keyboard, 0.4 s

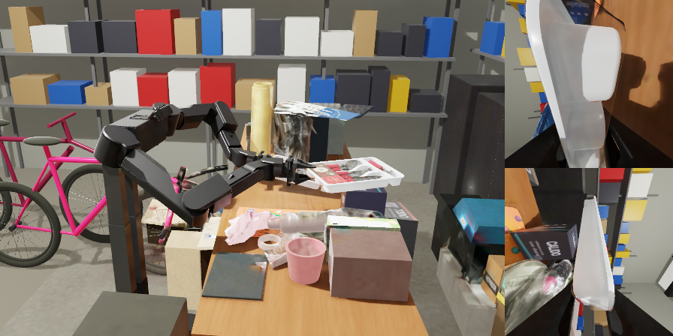R 217 591 1576, 99 1 -15, 1 -100 -1, 37. L 112 712 1958, 96 15 -25, -15 99 3, 37. Base. Camera 794, 0 34 94, 100 0 0

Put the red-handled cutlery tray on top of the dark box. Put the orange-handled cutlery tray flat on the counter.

R> d22 f7 s4 x37 L> f4 s2 x37
